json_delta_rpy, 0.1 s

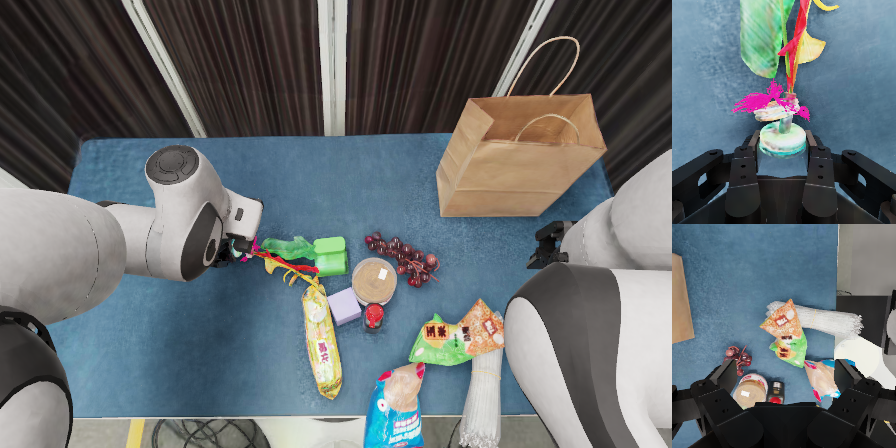R 334 -260 308, 0 -1 -100, -100 0 0, 85. L 498 212 30, 0 0 -100, -98 18 0, 35. Camera 206 -22 857, 38 3 -92, 2 -100 -2

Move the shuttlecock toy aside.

{"left": {"position": {"x": -4.4, "y": 9.6, "z": 5.7}, "grip": 0.00}}
